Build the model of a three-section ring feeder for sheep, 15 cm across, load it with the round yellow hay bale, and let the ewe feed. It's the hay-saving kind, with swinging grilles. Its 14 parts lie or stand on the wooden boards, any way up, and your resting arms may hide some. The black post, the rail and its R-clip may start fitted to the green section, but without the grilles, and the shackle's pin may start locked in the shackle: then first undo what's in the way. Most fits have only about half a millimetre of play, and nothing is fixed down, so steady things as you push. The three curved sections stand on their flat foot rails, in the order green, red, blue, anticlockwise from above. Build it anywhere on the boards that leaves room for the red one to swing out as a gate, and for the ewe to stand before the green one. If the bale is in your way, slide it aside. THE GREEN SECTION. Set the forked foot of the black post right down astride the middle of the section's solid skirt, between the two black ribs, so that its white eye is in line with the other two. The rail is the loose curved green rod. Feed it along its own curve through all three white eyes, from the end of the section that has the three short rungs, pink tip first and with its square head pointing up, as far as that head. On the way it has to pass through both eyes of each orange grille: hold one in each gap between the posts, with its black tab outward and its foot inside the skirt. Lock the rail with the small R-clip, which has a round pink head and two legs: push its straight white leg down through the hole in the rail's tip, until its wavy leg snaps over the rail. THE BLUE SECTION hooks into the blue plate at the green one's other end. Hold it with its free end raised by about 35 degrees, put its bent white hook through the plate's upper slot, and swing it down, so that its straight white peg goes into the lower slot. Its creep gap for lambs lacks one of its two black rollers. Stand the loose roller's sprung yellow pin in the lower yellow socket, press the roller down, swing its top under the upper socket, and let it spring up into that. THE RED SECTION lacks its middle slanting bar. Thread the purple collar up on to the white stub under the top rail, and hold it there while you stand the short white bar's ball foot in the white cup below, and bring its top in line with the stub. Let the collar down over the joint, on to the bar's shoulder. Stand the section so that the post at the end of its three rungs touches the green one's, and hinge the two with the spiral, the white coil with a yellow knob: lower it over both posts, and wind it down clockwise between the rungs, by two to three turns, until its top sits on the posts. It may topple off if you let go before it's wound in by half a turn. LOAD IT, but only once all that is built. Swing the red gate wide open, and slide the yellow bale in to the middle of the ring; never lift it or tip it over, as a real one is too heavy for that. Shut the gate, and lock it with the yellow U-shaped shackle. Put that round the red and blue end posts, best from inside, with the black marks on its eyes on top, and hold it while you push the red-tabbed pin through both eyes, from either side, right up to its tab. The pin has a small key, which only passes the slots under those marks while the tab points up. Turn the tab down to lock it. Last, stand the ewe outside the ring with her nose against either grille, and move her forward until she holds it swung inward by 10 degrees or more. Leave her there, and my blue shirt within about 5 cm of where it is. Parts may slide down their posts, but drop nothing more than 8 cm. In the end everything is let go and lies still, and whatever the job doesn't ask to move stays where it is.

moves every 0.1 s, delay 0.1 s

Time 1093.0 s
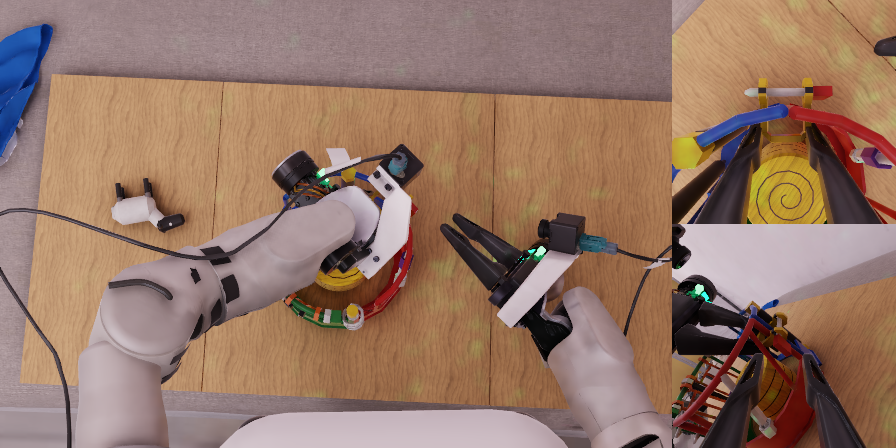C579 R530734297427503568549571550026e570710232 L513738301539585535568499427029e464683263

R504499498
R504499498e508496501
R503499498e508495502
R501498499
R500499500
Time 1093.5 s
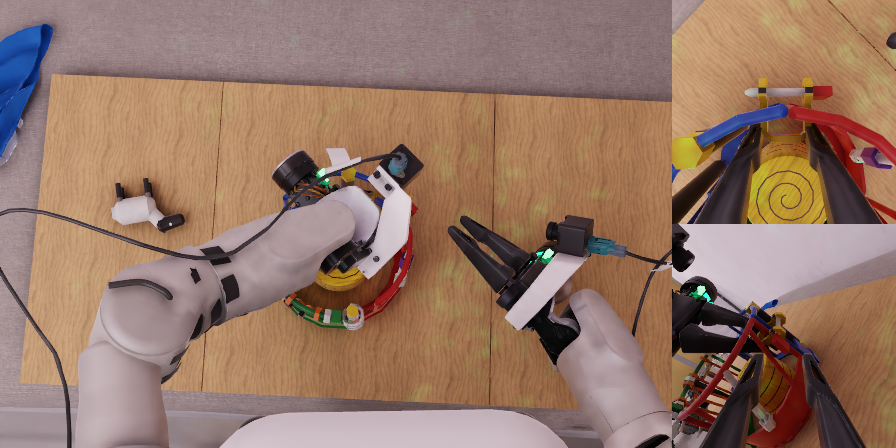C579 R531734296427504568549571550026e572709232 L513738301539585535568499427029e464683263

hold
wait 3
L500506500
L500512500
L500511498
L500509498
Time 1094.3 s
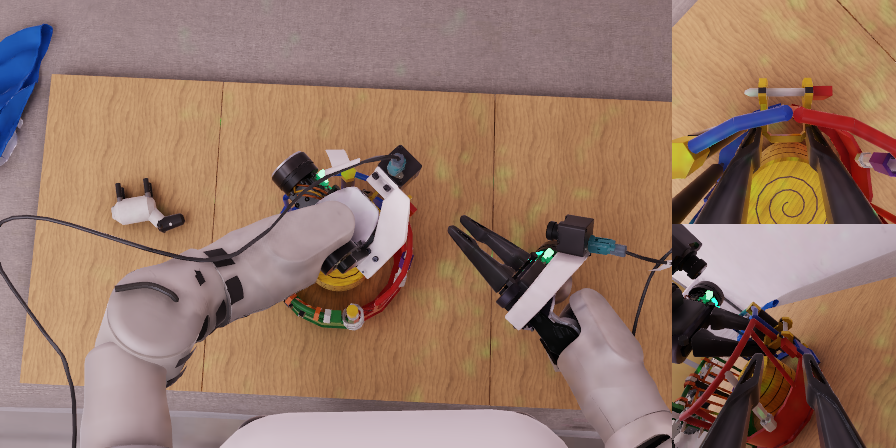C579 R531734296427504568549571550026e573709232 L513741301538585535569499427029e465684263

L501510499
L501507499500501500514
L501503499500500500509
L500501500500500500507
hold
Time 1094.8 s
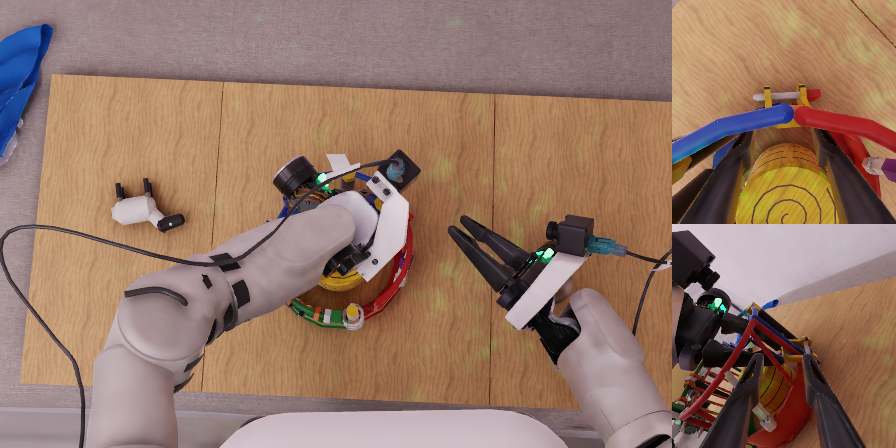C579 R531734296427504568549571550026e573709232 L513744301538585535569499427038e466686262

hold
hold
L498495497
L496490495
L494488497
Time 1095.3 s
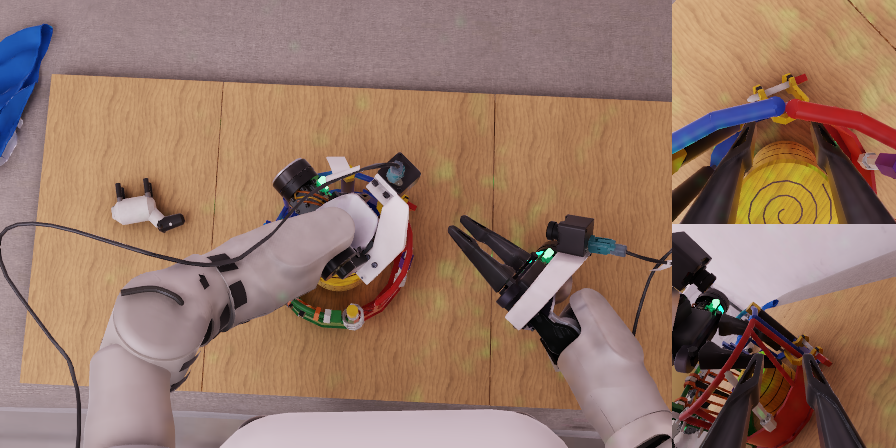C579 R531734296427504568549571550026e573709232 L513743300539585535568499427038e465686262

L495488497
L494487497
L494486496
L494486496
L497492499
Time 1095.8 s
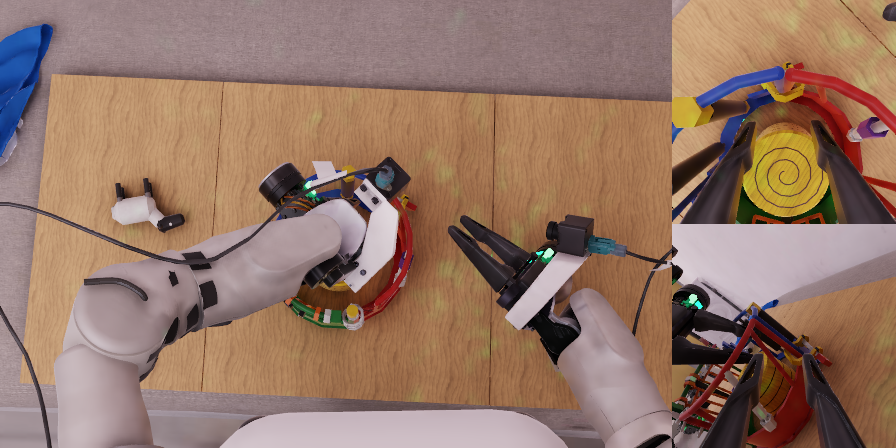C579 R531734296427504568549571550026e573709232 L510737298538586535568499427038e459682263

L499497501
hold
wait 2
L496494501501501500500
L493489500502502501500
L491488501502502501500
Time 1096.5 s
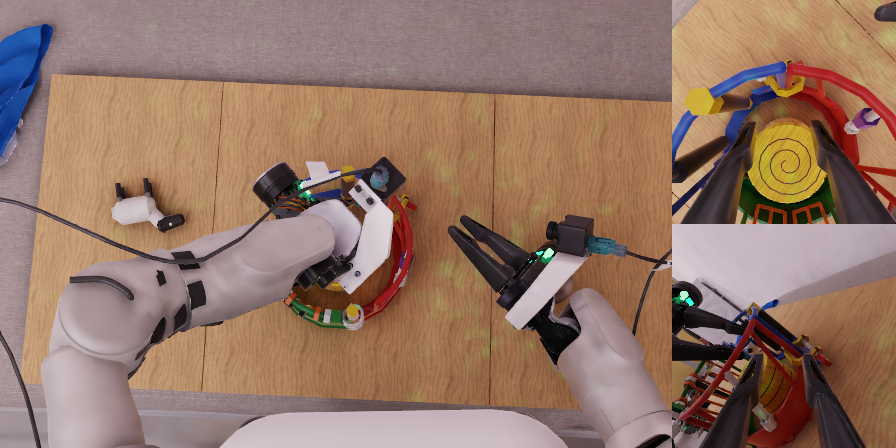C579 R531734296427504568549571550026e573709232 L508734297539585535567500426038e456680263

L491489501502501502500
L490489501502501502500
L490488501502502502500
L490488501502502502500
L492490500502502501500
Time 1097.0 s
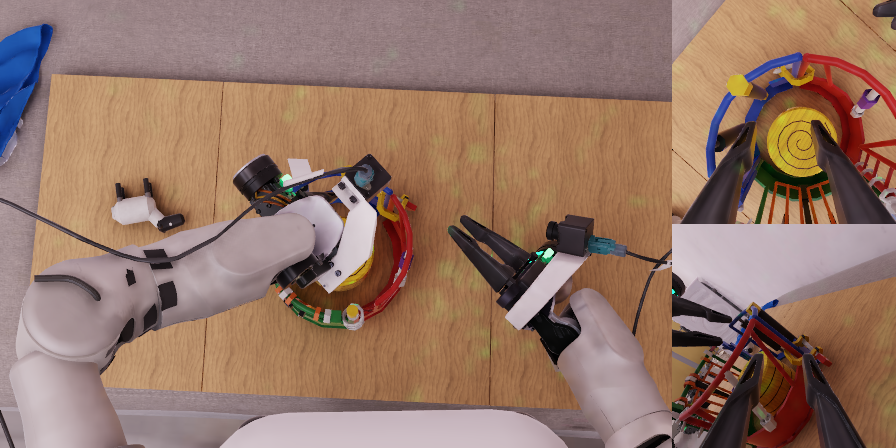C579 R531734296427504568549571550026e573709232 L504728298538585537565504424038e451675263

L490492500502502502500
L488492500502502502500
L488491501503502502500
L488491501503503503500
L488491500502503503500
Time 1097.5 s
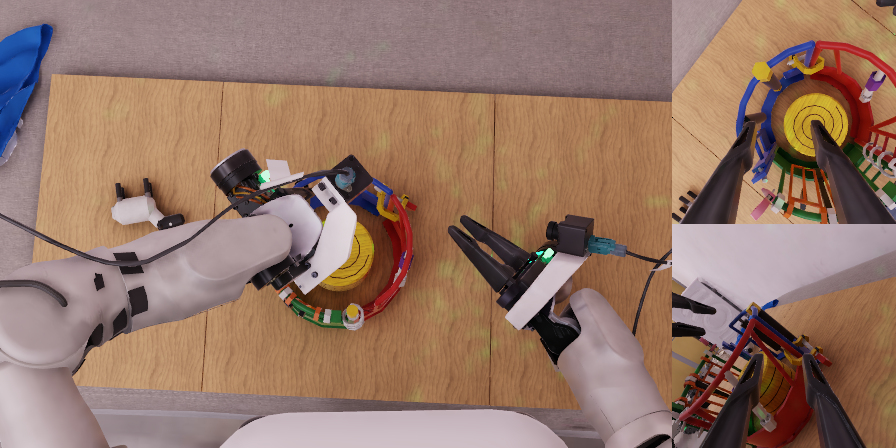C579 R531734296427504568549571550026e573709232 L499723297537585539562509422038e446671262

L488491500502502502500
L488491501502502502500
L489493501502502502500
L488496501503502502500
L486498500503503503500
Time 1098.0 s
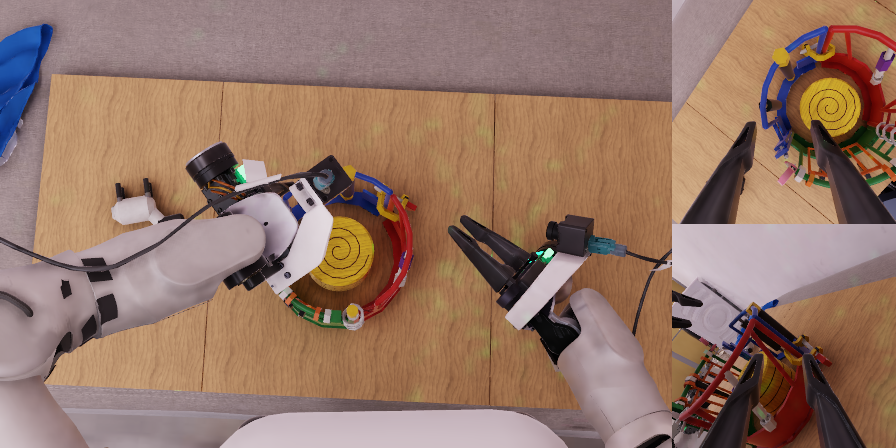C579 R531734296427504568549571550026e573709232 L493719298535584540558514420038e442667260

L485498500503503503500
L485498500503503502500
L485499501503503502500
L485499501503503503500
L485498500503503503500
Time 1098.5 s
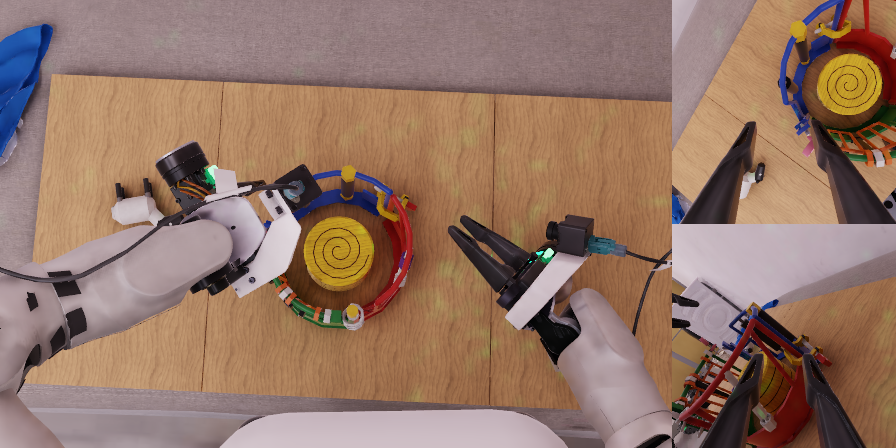C579 R531734296427504568549571550026e573709232 L486718298534584543553521418038e437665257

L488498500502502502500
L487499500502502502500
L486500500503503502500
L485500500503503502500
L485500500503503503500
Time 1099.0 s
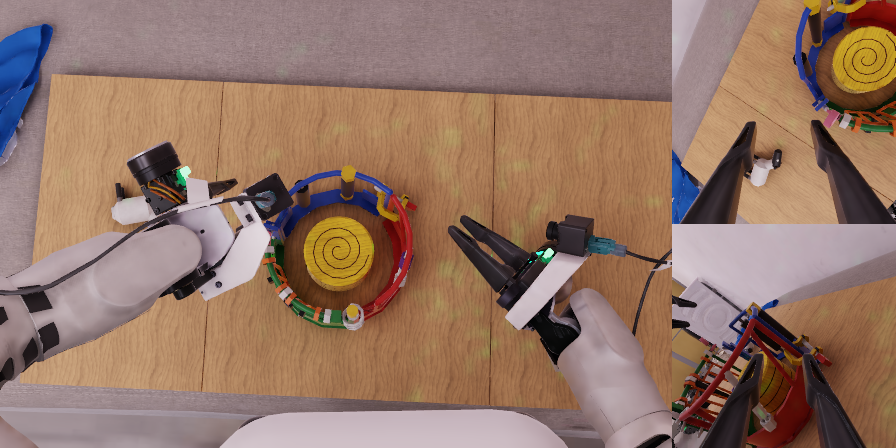C579 R531734296427504568549571550026e573709232 L479718297532583545548527416038e433664254

L485500501503503503500
L485500501503503502500
L484500501503503502500
L486500500503502503500
L487501500503502503500
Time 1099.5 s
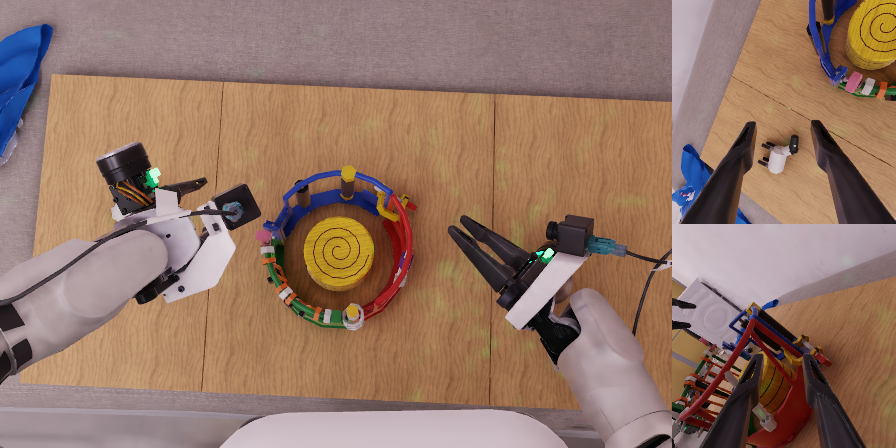C579 R531734296427504568549571550026e573709232 L472718298531582547541533415038e430663250

L487502500503503502500
L485502500503502502500
L484503500502502503500
L484503500502503503500
L485502501503503503500e493504491
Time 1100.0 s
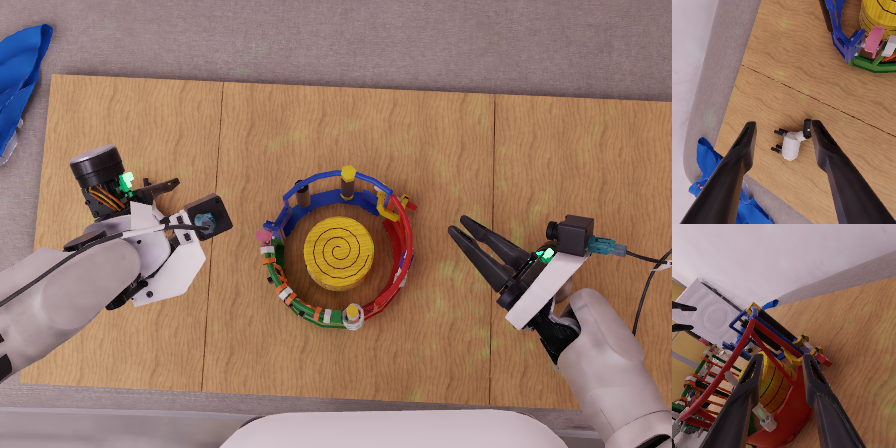C579 R531734296427504568549571550026e573709232 L465719297530581550535539415038e427663247

L485502500503503502500
L487502500502502502500
L489506500502501502500
L490510500502501502500
L489513499501502502500
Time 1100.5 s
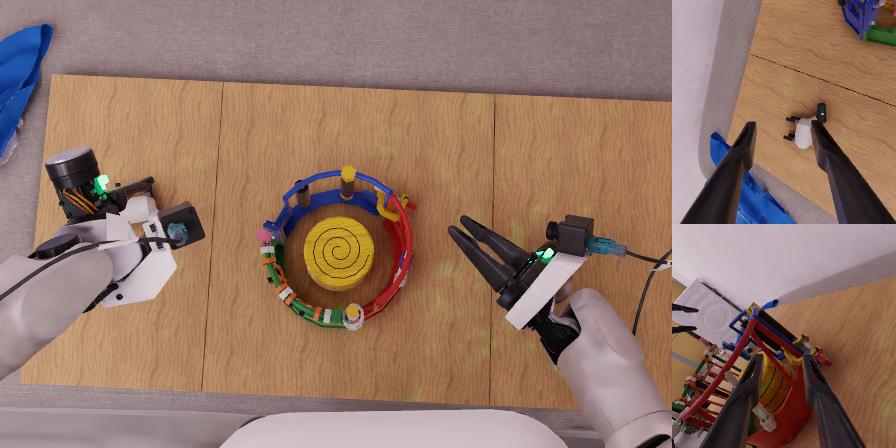C579 R531734296427504568549571550026e573709232 L458720298529580553530545416038e425665244

L490513499501502501500
L490513499501502501500
L490512499502502502500
L490512499502502502500
L492510499
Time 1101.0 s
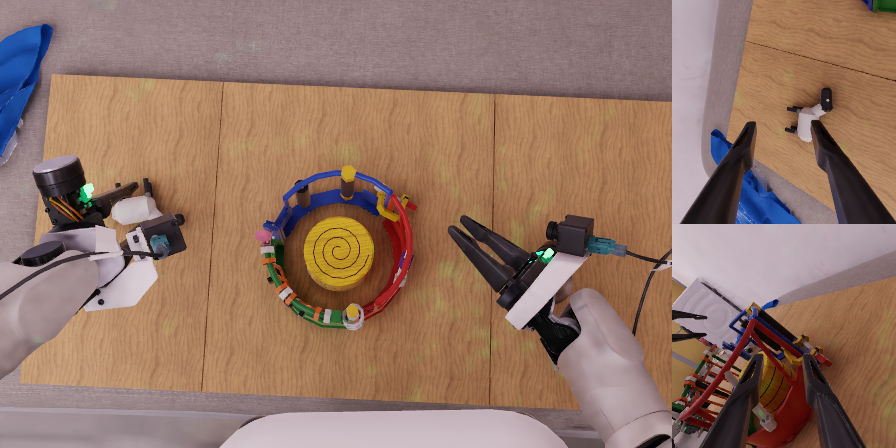C579 R531734296427504568549571550026e573709232 L453726298529579554525548416038e425667243

L494511499500501502500
L495513500
L494515499501501501500
L494515499
L494515499501501501500
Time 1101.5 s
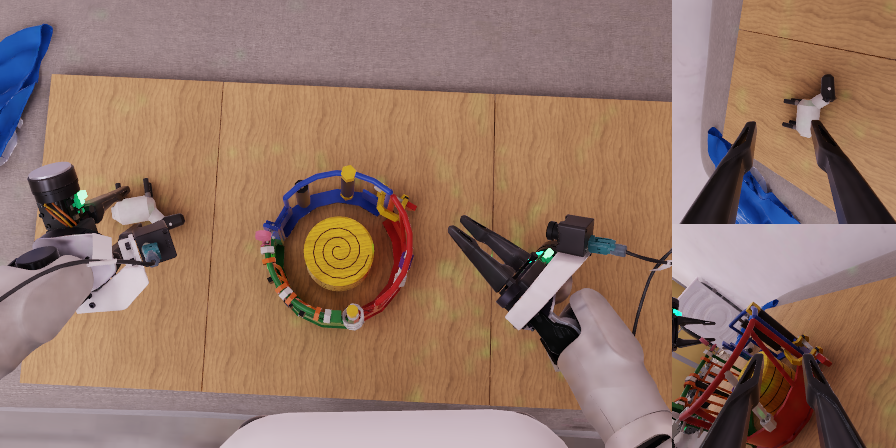C579 R531734296427504568549571550026e573709232 L450732298529578555523550417038e426670244

L494515499501502502500
L494515498
L495513499500501501500
L496511499
L496511499501501501500
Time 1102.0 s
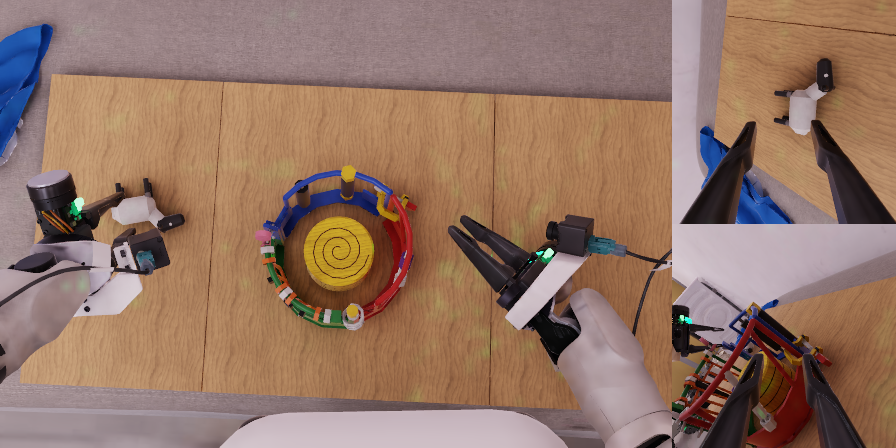C579 R531734296427504568549571550026e573709232 L447738298528578556521552417038e427673246

L496510499
L496509499500501501500
L497508499
L497508499500501501500
L497508499
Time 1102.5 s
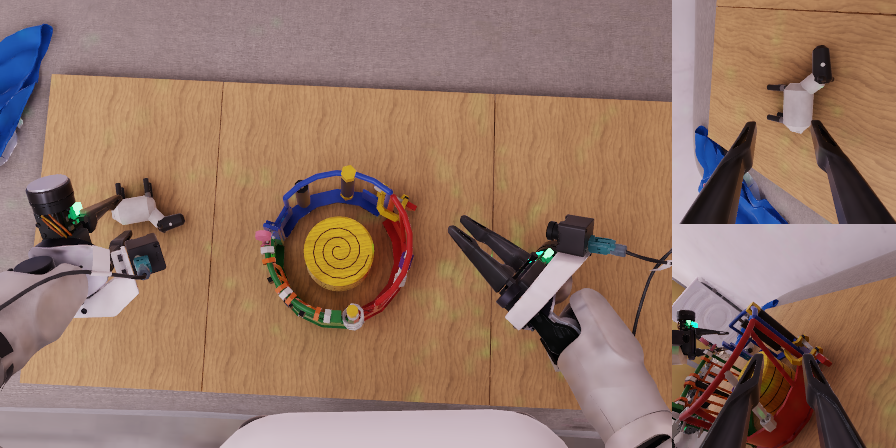C579 R531734296427504568549571550026e573709232 L446742298528577557519553418038e429676247

L498507499
L498506499500501500500
L498505499
L498505499500501501500
L498505499
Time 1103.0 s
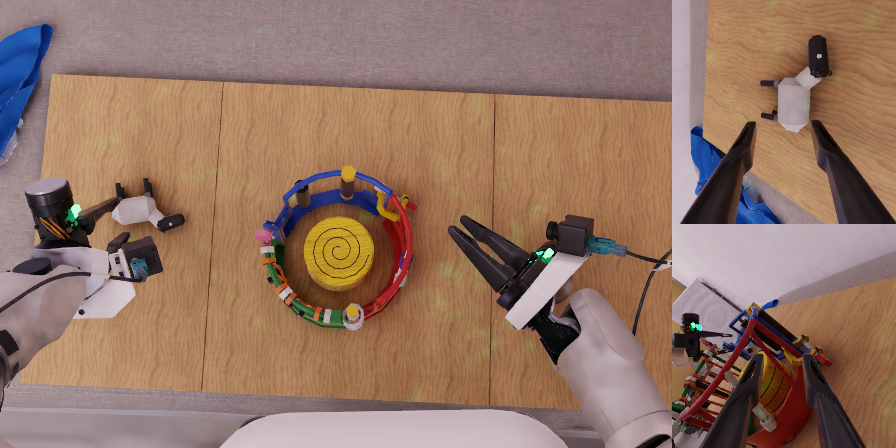C579 R531734296427504568549571550026e573709232 L445745298528577557518554418038e430678247

L499504499
L499504498
L499504499
L498504499501501501500
L498504499
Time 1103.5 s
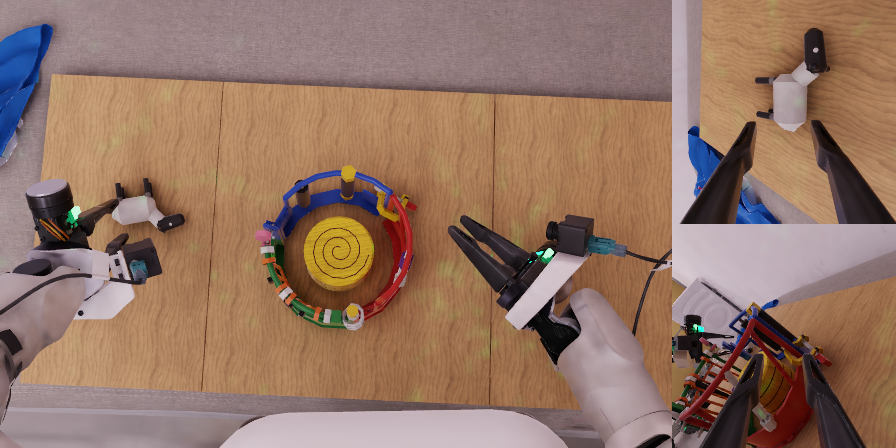C579 R531734296427504568549571550026e573709232 L444747298528577557517555418038e430679248

L499504499
L499504499
L499504499
L499504499
L499504499
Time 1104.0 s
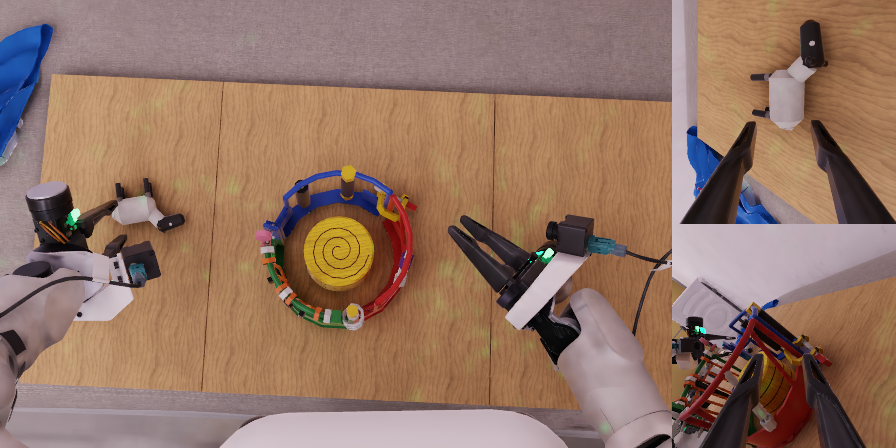C579 R531734296427504568549571550026e573709232 L443748298528577557516555418038e431680248

L499502499
hold
hold
hold
L501505503500501500495
L502510507501501499495
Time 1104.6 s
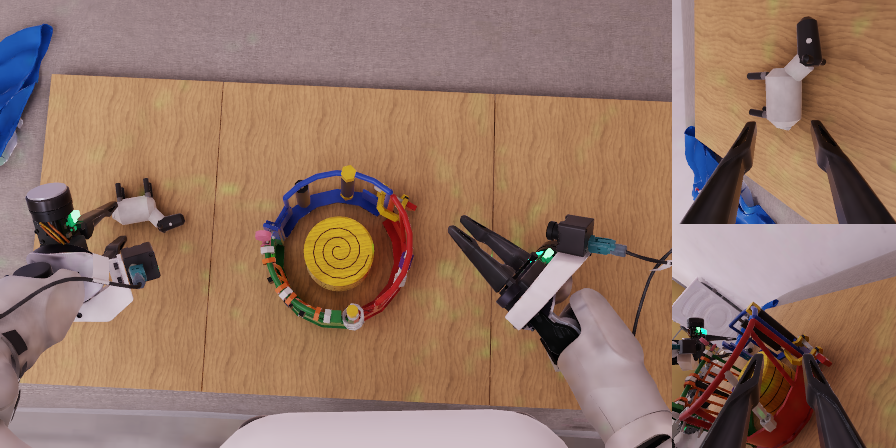C579 R531734296427504568549571550026e573709232 L443749298528577557516555418037e432682248

L503512508
L502510506500501499500
L503508506
L503509506
L503506503
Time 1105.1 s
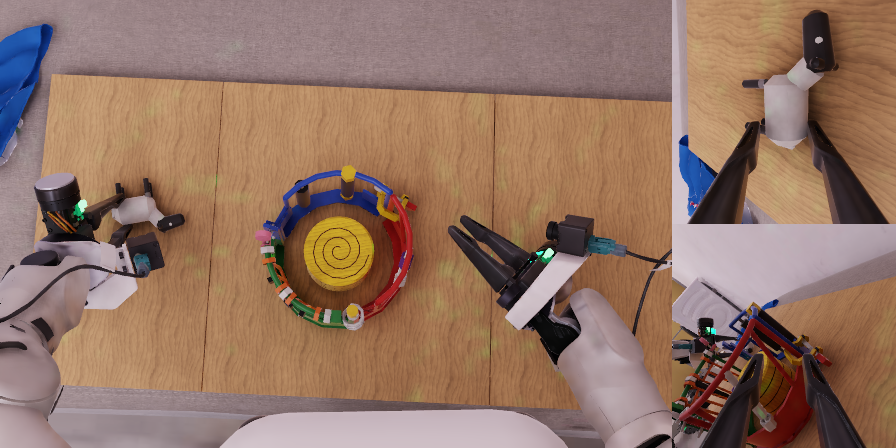C579 R531734296427504568549571550026e573709232 L444754302530576558515556418033e437688250

L502502500500500500467
L500500500500500500467
L500500500500500500473
L500500500500500500473
L500501500500500500473
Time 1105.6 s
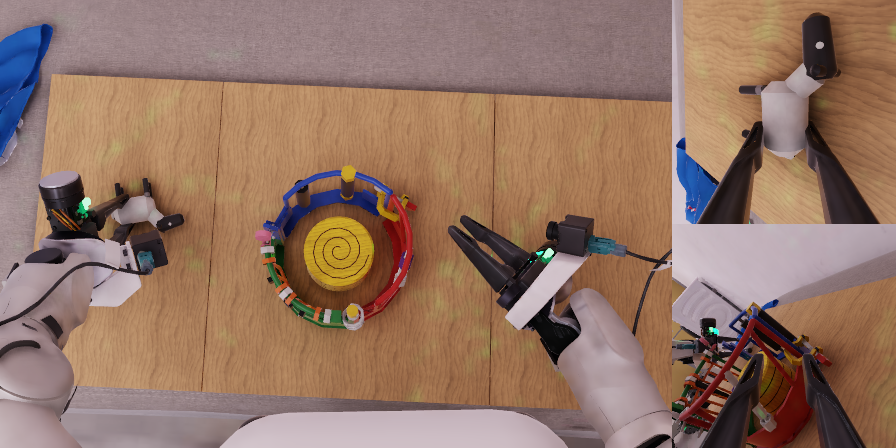C579 R531734296427504568549571550026e573709232 L444755302530576558516556418027e439689251

L500494500
L501488500
L498486502
L499487501
L499486500
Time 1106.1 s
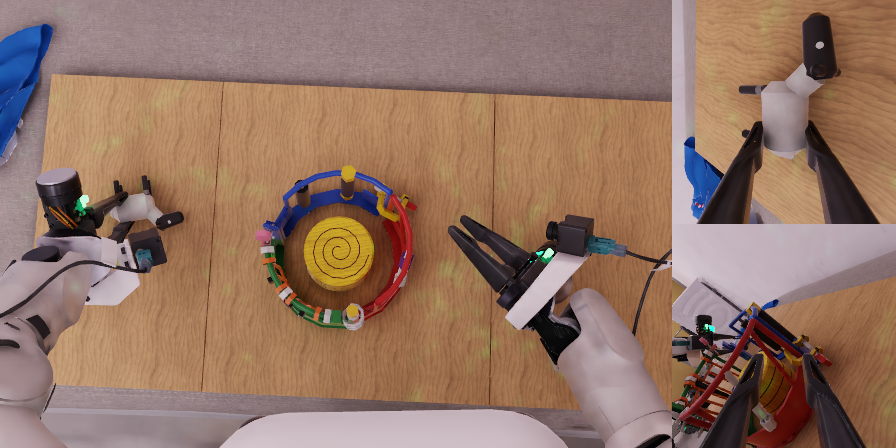C579 R531734296427504568549571550026e573709232 L445751302530576557516555418027e436685250

L499485501
L498485501
L499491500
L499497500
hold
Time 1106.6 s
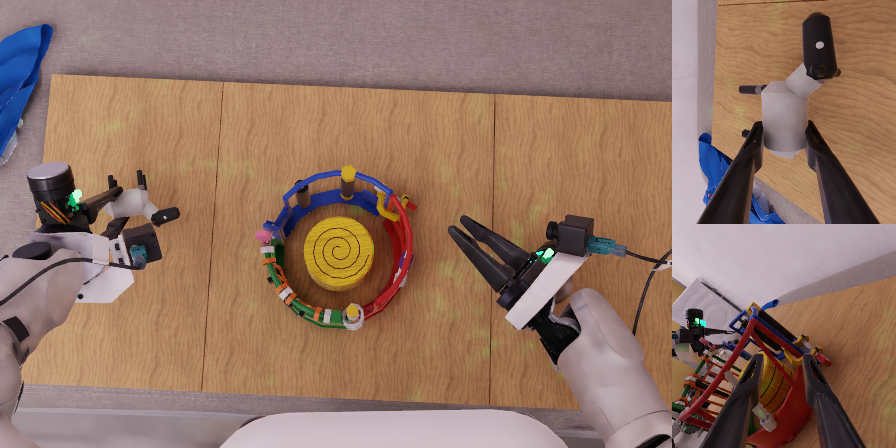C579 R531734296427504568549571550026e573709232 L445745302530576558516556418027e432680250

hold
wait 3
L500498495497499499490
L501497489495497497490
L502497486494496496490
L502497485494497496490
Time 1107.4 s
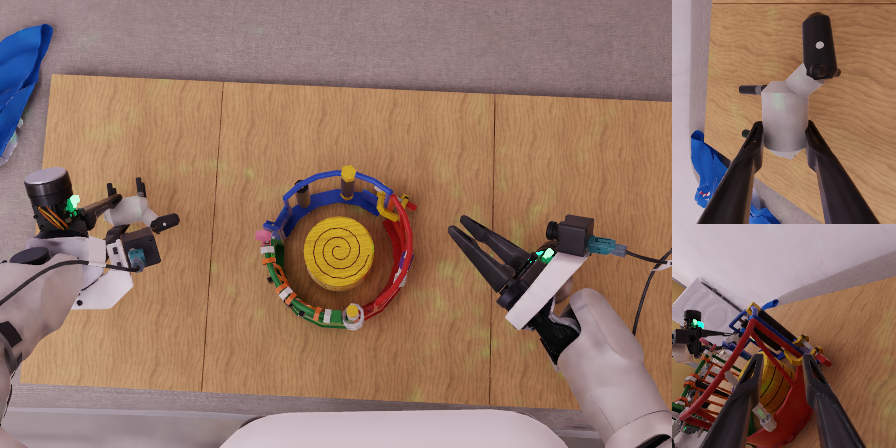C579 R531734296427504568549571550026e573709232 L445744299531578555519551416027e430678248

L502497487495497496490
L502498487495496495490
L503498486494496495490
L503497486494497496490
L503497486494497496490
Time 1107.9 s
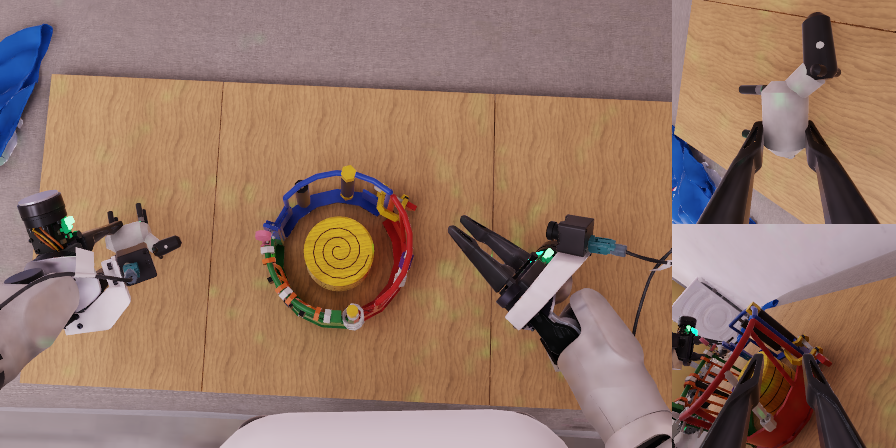C579 R531734296427504568549571550026e573709232 L446743292533581549528541413027e427675245

L502498488494497496490
L503498488494497496490
L504498487494496495490
L504499485493496495490
L504499485493496495490
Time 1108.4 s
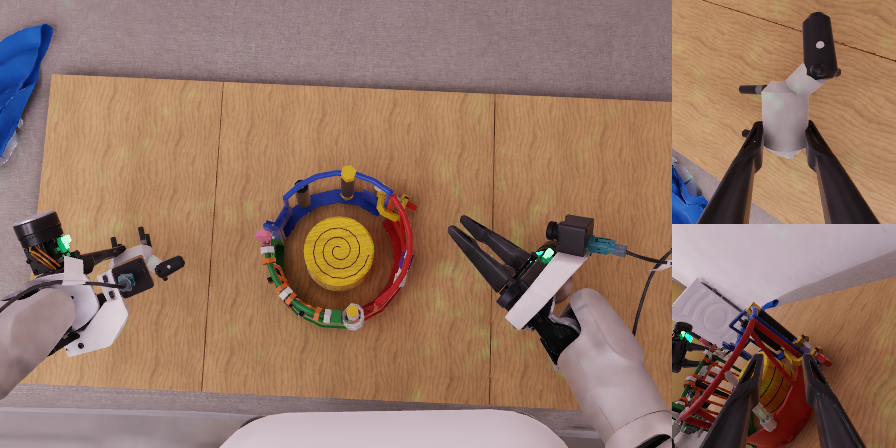C579 R531734296427504568549571550026e573709232 L448742285537583542536529411027e424673241

L503499491496497497490
L503499491496497497490
L504499488494497495490
L505500486492496494490
L505500487493496495490
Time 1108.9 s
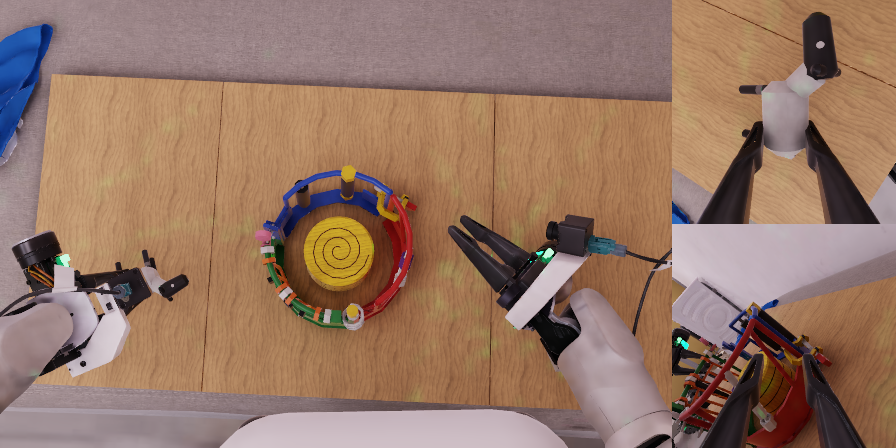C579 R531734296427504568549571550026e573709232 L450742279541584536544517412027e423672239

L506500486492496495490
L507500485492496494490
L507501485492496494490
L505501487493496496490
L507501488493496495490
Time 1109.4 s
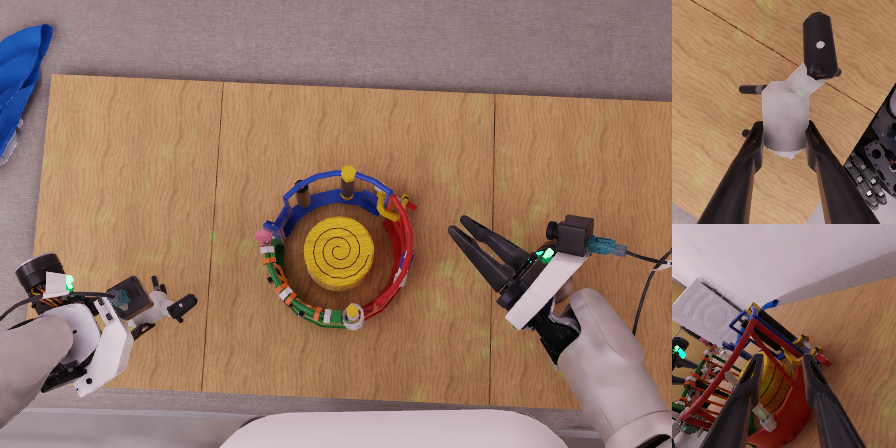C579 R531734296427504568549571550026e573709232 L453741273547584529551501414027e421671236

L509500488492495494490
L510500487491495494490
L506501491493497496490
L507501491493497495490
L510501490492495494490
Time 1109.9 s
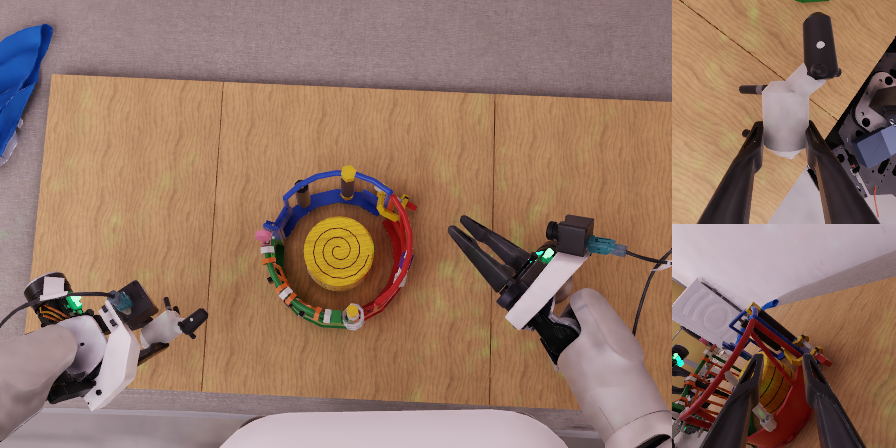C579 R531734296427504568549571550026e573709232 L456741268552583522557486419027e421672236

L513500488490495493490
L508500493494497496490
L509501494494497496490
L513501493492496494490
L515500492491496493490
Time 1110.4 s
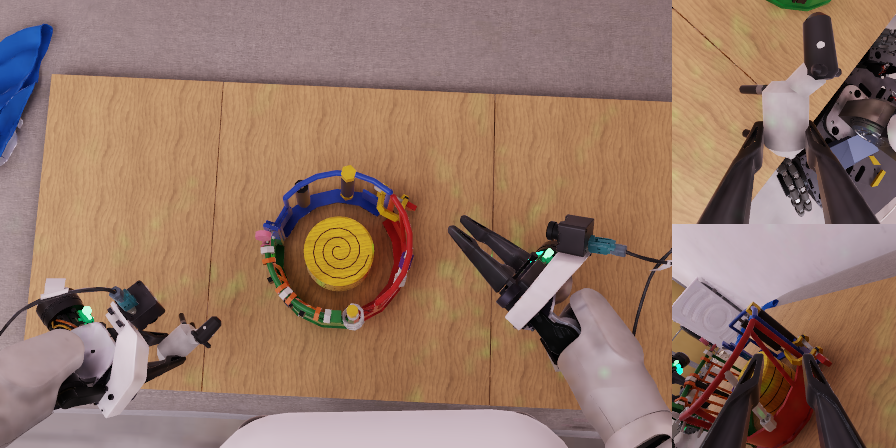C579 R531734296427504568549571550026e573709232 L461741264558580516561470427027e421672236

L509500494494497496490
L510501495494497496490
L513501495492496494490
L515501495491495493490
L510501497494497495490
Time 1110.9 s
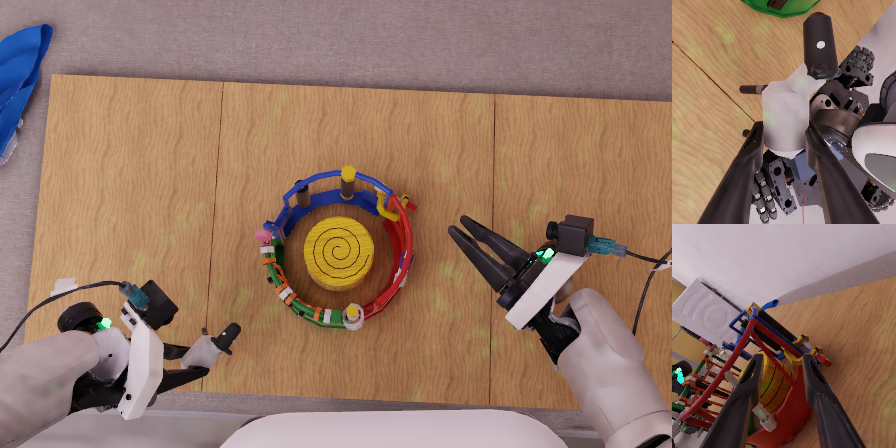C579 R531734296427504568549571550026e573709232 L467742261565576510563455437027e423674238

L510502497495497496490
L513503497493496495490
L515503497492496494490
L512502498494497495490
L511503498495497495490
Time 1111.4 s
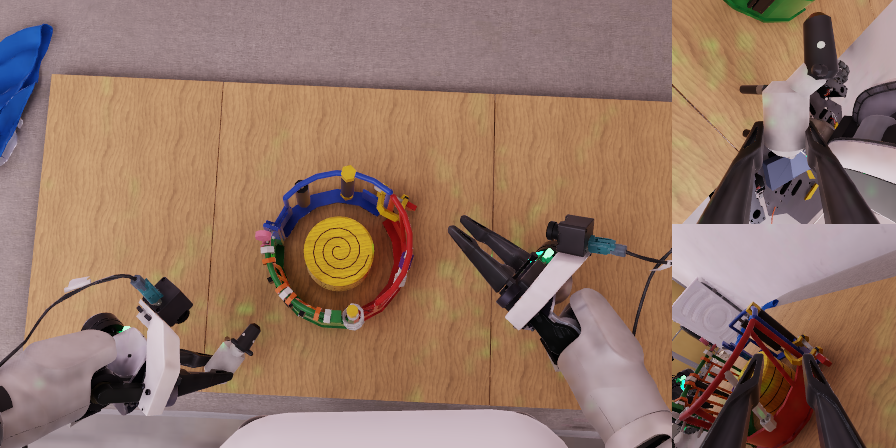C579 R531734296427504568549571550026e573709232 L473743260570571506562443447027e425677240

L511504499495496495490
L511505499495497496490
L510504500495498496490
L509503500495498496490
L508503499496498497490
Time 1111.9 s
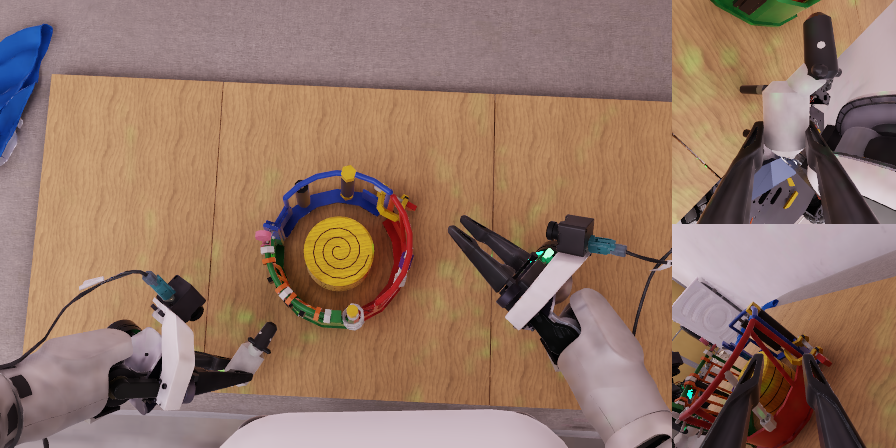C579 R531734296427504568549571550026e573709232 L478745259575566504561434456027e427680242

L506502499498498498490e501506498
L506502500498498498490
L505503500497499498490
L506502499497499498490
L505502499498499498490
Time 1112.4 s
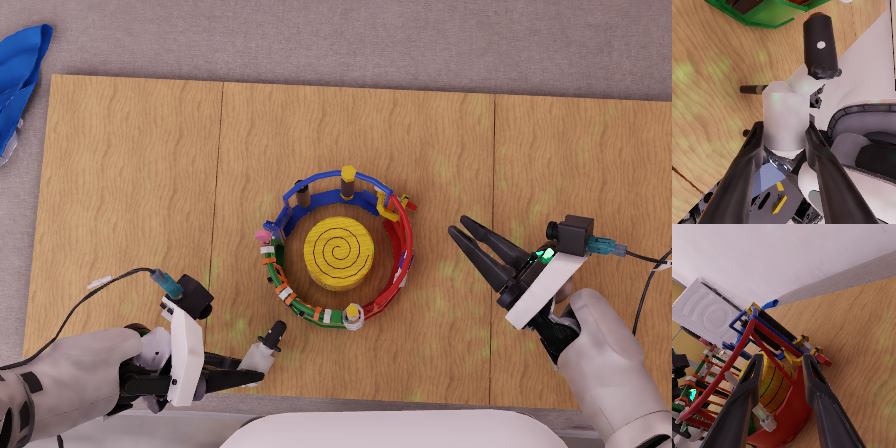C579 R531734296427504568549571550026e573709232 L480746259577564503560430461027e428683243

L505502500498499498490
L505502500498498498490
L505501500
L504501500498499498490
L504501500
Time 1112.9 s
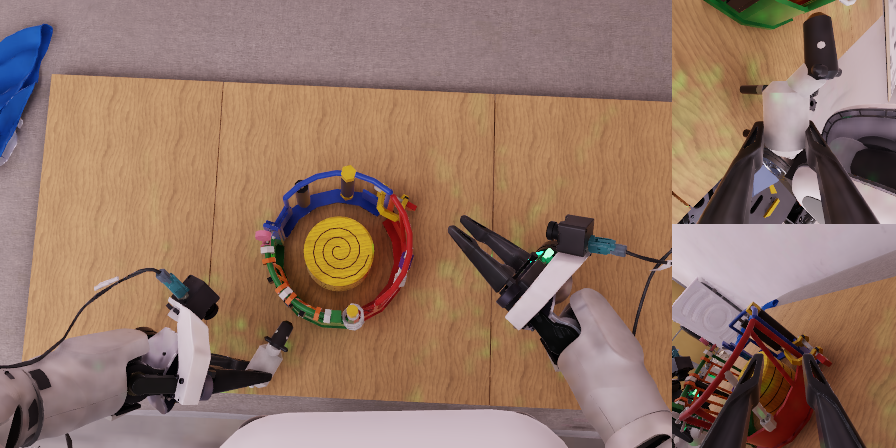C579 R531734296427504568549571550026e573709232 L482747259578562503559427464027e429684244

L504501500498499499490
L504501500
L504502500499499498490
L505502500
L505501500498499498490
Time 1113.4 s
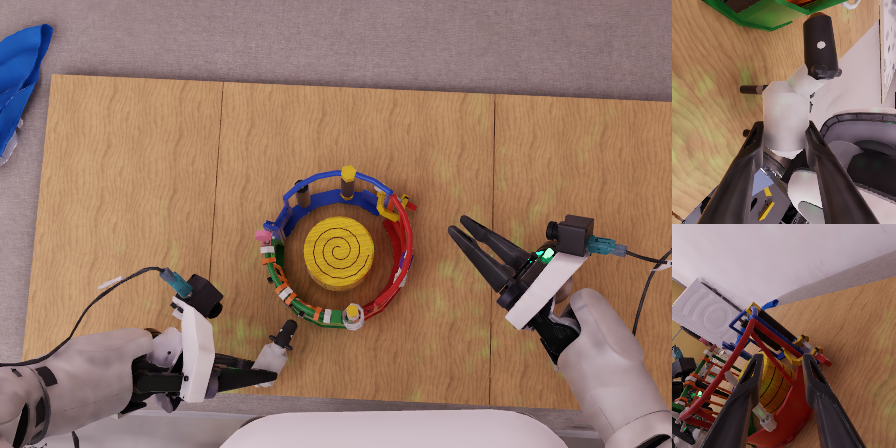C579 R531734296427504568549571550026e573709232 L484748259579561502558426467027e430686244

L504501500498499498490
L504501500
L503501500499499499490
L502500500
hold
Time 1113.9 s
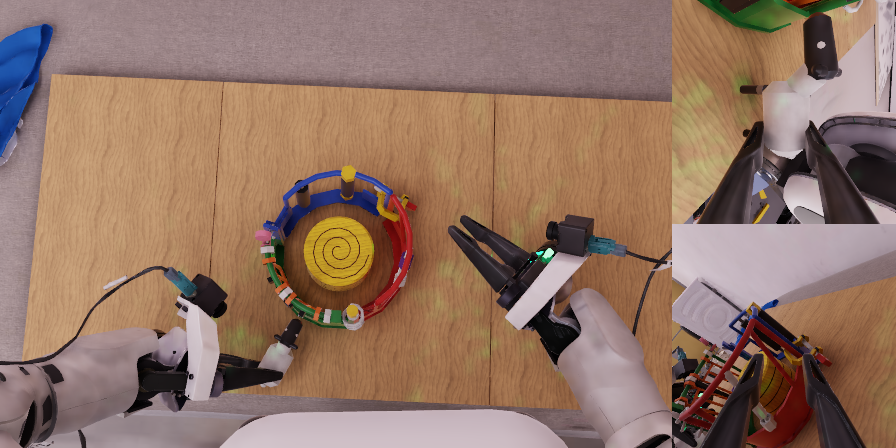C579 R531734296427504568549571550026e573709232 L485749259580560502557424469027e431687245

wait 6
L502502502
L503503505500501499490
L502503505
L502502504
L502501504
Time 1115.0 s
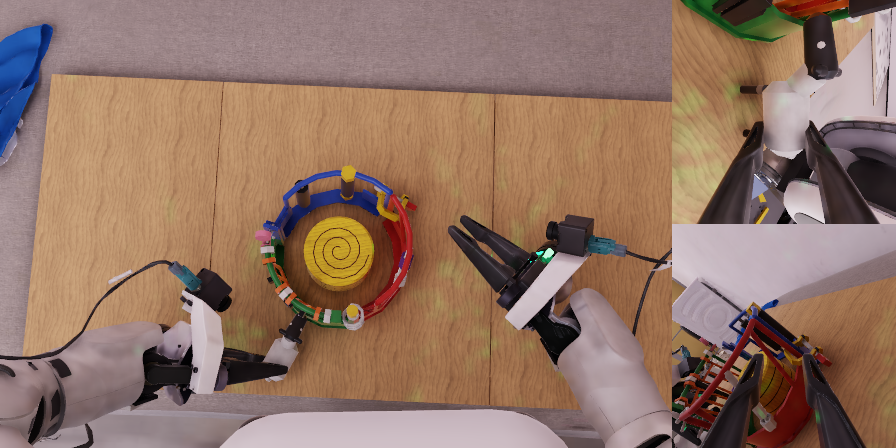C579 R531734296427504568549571550026e573709232 L486750261581558502556423469027e433688245

L502501504
L501501504
L501500504
L501500504
L502500504
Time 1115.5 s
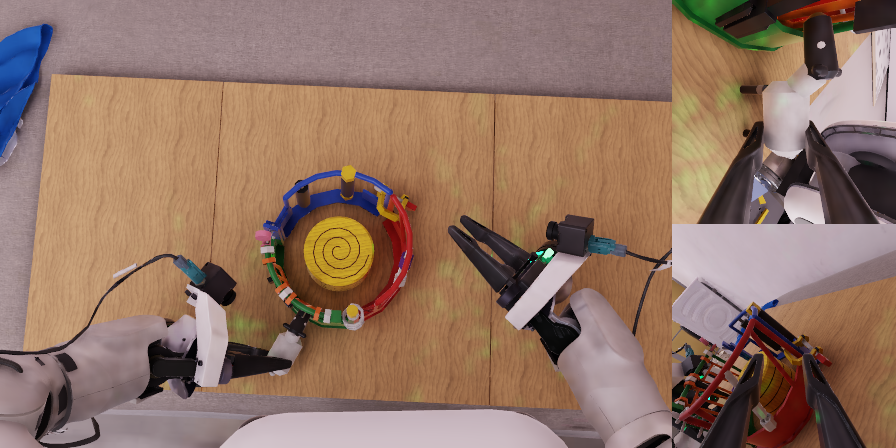C579 R531734296427504568549571550026e573709232 L487750263581558502556423469027e434689246

L501500504
L501500503
L501500503
L501499504
L501499504
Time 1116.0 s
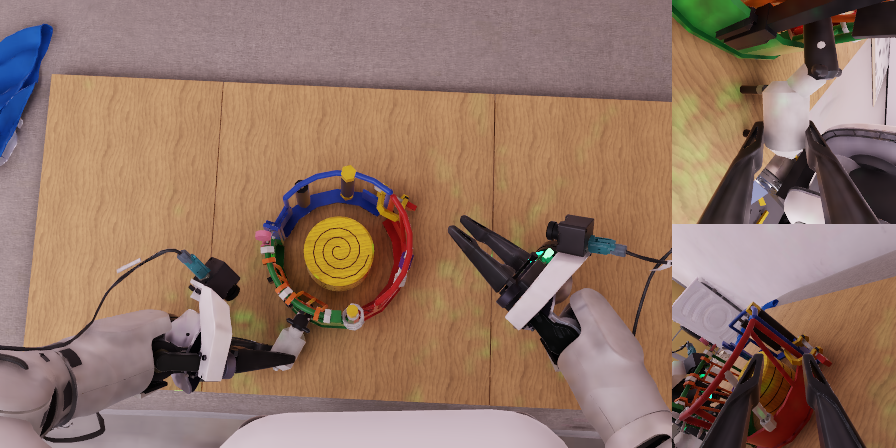C579 R531734296427504568549571550026e573709232 L488750264581558501556423469027e435689247

L501500504
L501500504
L501500503
L501500503
L501501503
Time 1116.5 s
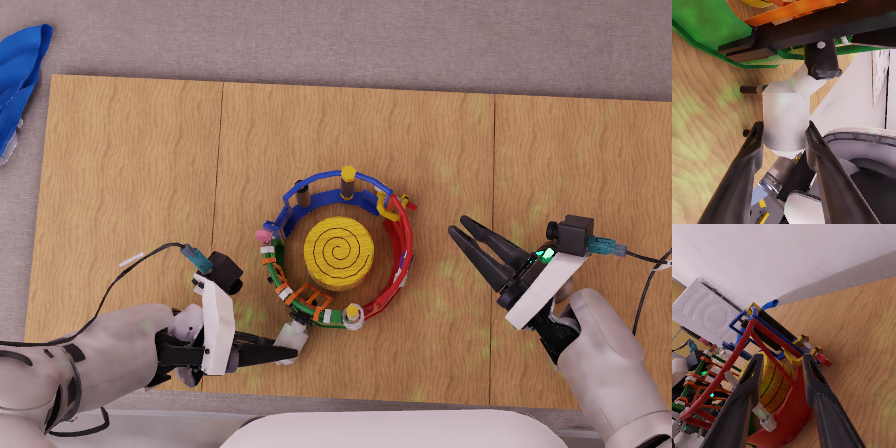C579 R531734296427504568549571550026e573709232 L489750265581558502556423469027e436689248

L501501502
hold
hold
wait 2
L499500500500501500514
L499500500500501500510
